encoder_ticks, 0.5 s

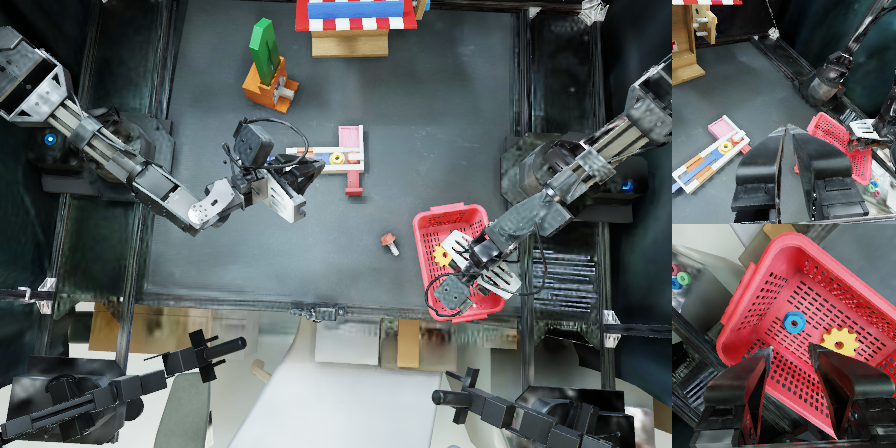R joints 43 -10 41 15 48 -13, -237 -279 92, -27 0 -96, 65 74 -19, 34. L joints -35 -1 15 -109 -68 59, -77 23 291, 54 -75 -38, -64 -66 40, 0. Camera -311 -21 1048, 18 1 -98, 6 -100 0
2538,1936,2513,2224,2595,1899,34,1655,2037,2213,808,1274,2718,0

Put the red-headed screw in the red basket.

2382,2004,2346,2201,2743,2135,33,1655,2042,2213,808,1274,2722,0
